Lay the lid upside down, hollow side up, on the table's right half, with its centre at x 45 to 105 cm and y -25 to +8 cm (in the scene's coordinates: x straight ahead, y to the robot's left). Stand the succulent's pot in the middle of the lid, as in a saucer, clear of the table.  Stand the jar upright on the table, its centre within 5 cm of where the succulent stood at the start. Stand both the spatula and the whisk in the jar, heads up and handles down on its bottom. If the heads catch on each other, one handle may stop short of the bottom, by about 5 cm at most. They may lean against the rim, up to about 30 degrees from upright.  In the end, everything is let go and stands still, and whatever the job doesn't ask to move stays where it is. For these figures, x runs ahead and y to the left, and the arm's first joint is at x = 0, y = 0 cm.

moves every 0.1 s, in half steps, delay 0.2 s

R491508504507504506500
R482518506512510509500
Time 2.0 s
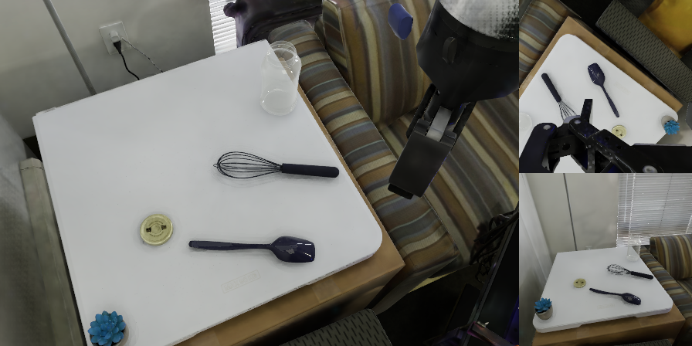C561 R536591304498600493450493414088e653524277

R462538510521516516500
R450554516528520520500
R463546513523516516500
R462550517521514514500
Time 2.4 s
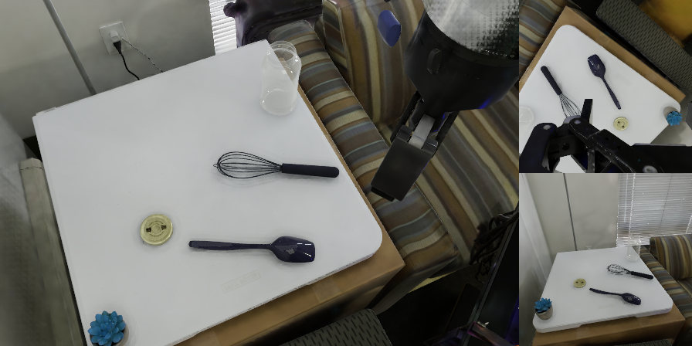C561 R531594305493600498447495415088e653524277

R456554523519514513500
R447562529521516514500
R439572527519516513500
R435576526517514513500
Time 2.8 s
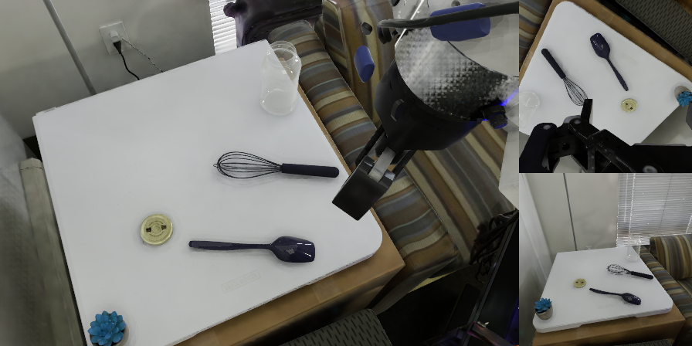C561 R525602306486599508442498419088e652524276

R433576527517514513500
R448556523512510509500
R449554521512510509500
R444556522512510509500
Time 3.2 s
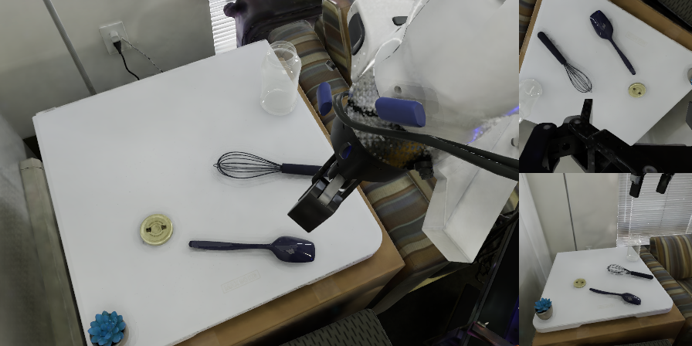C561 R516613308480597517437501422088e645524278

R437564525514512510500
R450552518510510509500
R446558517508508508500
R439558519508508508500
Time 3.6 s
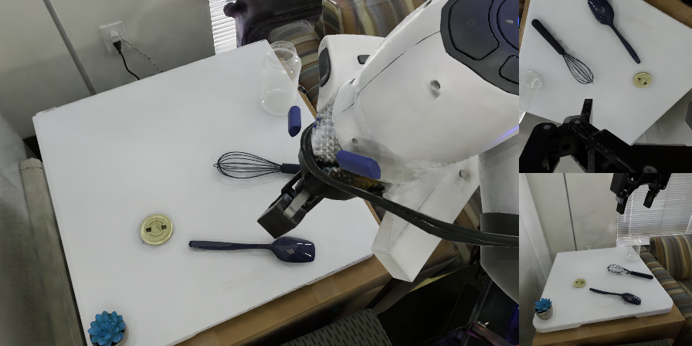C561 R509621311478595524434503425088e637525281

R430562523510510511500
R439548519508508508500
R435552518506508510500
R430554521508508510500
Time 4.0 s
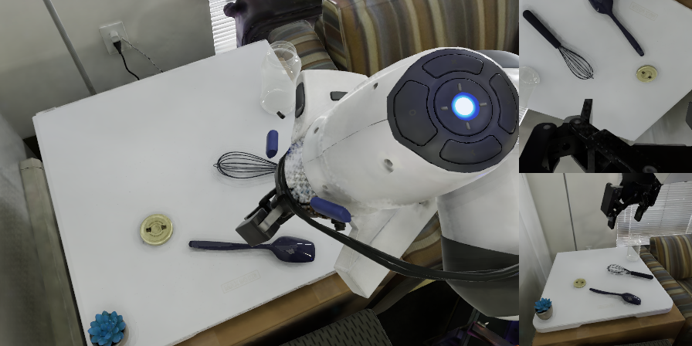C561 R503632313475592530431505428088e628527286

R423562523510510511500
R435550518506508508500
R431556517506508510500
R425558517508508510500
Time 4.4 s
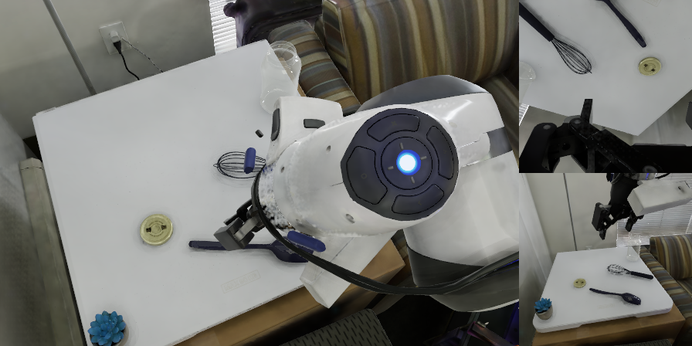C561 R497639315473590534429505430088e620529291

R420564520509508513500
R432552513506506510500
R432558515508506510500
R427560518510506511500
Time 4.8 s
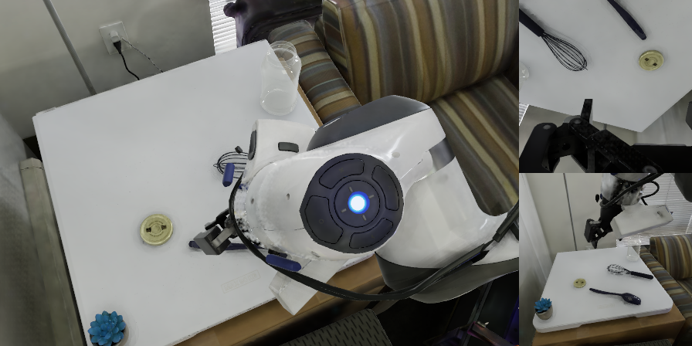C561 R490648317472588538426505433088e611534295

R422566520511508511500
R433552517508506510500
R431558519508506510500
R428560522510508511500
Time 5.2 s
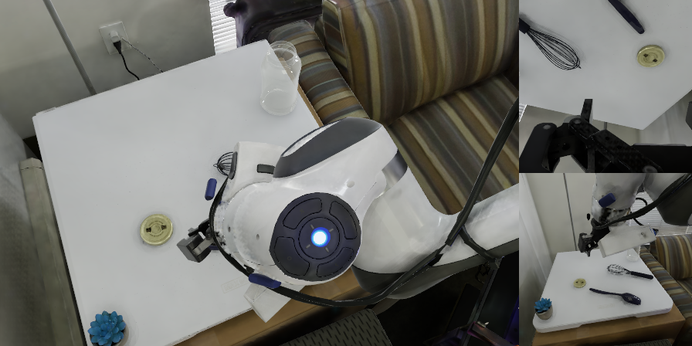C561 R483657319470586542424505435088e602540298

R421566524513508512500
R433554517510506509500
R433558519512508509500
R430560523513508512500
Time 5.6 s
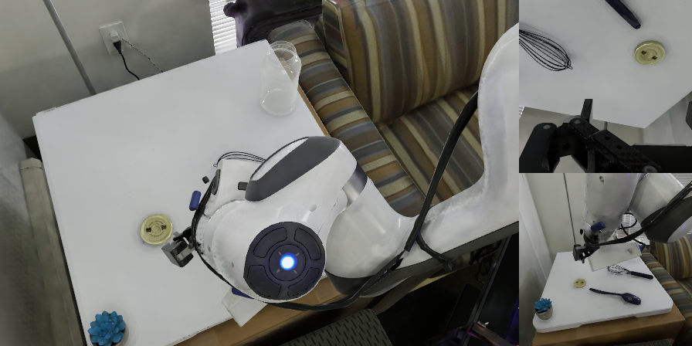C561 R476666321468583546422504438088e593548299

R424566527517510513500
R438552523514508510500
R436558522516510510500
R433560525515510512500
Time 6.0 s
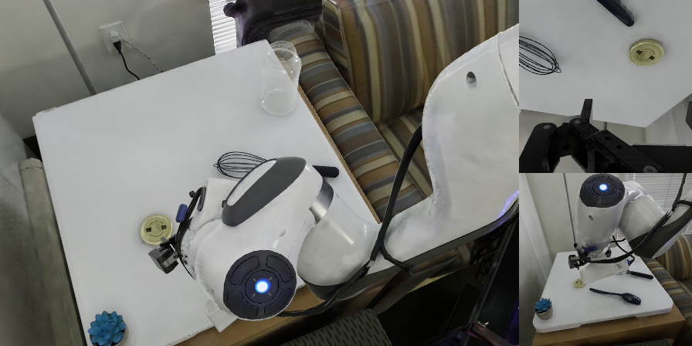C561 R469676323467580550420504440088e585556298

R426566528519512513500
R438552523515508512500
R436558522517510513500
R436562524519510515500
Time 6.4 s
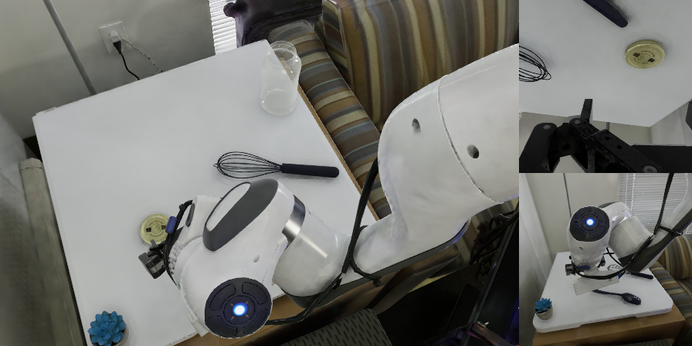C561 R463686325466576555417504444088e578566297

R435562526521512516500
R442554522519508515500
R447548519517508513500
R451538520517508513500
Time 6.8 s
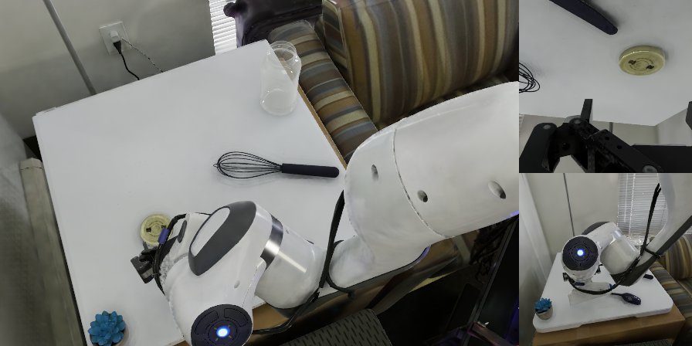C561 R458695327466571561415503448088e573577294

R456528519517508513500
R458522518515506512500
R463518515513504512500
R467512514512504509500
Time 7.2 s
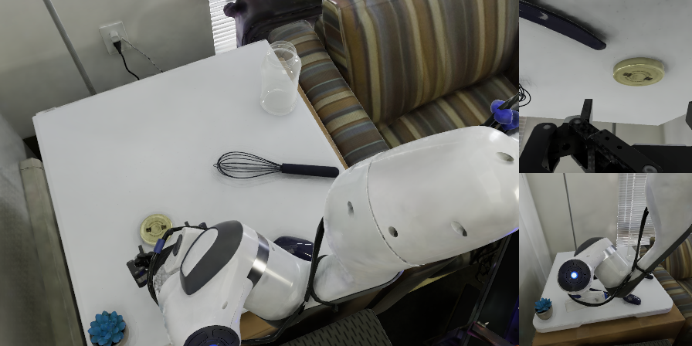C561 R454703329465566566412502452088e569588292

R471510515512504509500
R472508513512504509500
R474508512512504509500
R477508510512504509500
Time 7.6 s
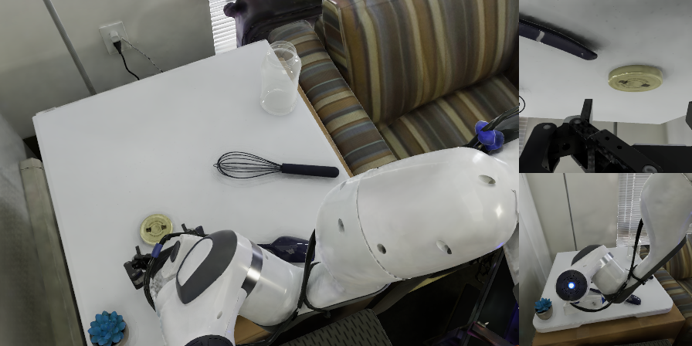C561 R452706329465564568412502453088e568593291

R479504509510502509500
R479498509511502507500
R481492509509500506500
R483490510509500506500
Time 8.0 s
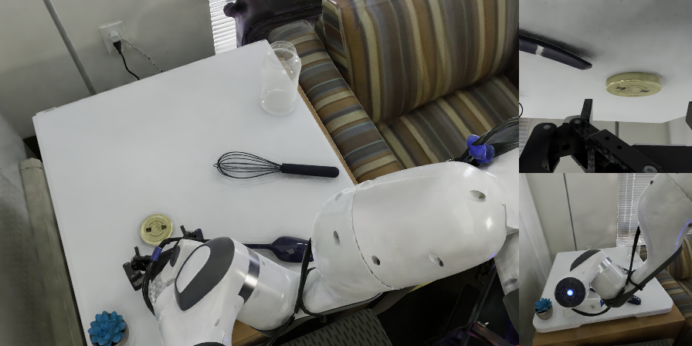C561 R451709330465562570411501455088e568597290

R485490508507500504500
R485490508507500504500
R488492505505500503500
R491496502
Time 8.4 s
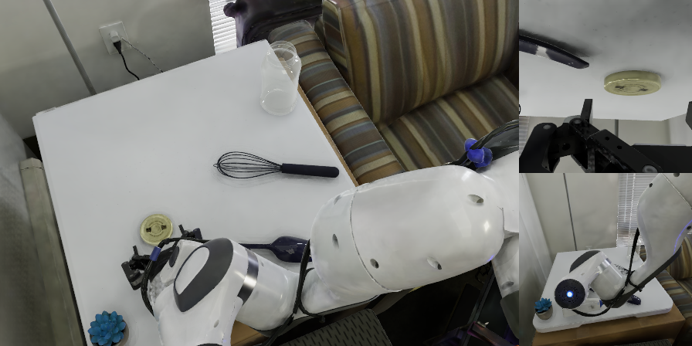C561 R450708331464561571411500455088e567598290

R496500501
hold
hold
hold
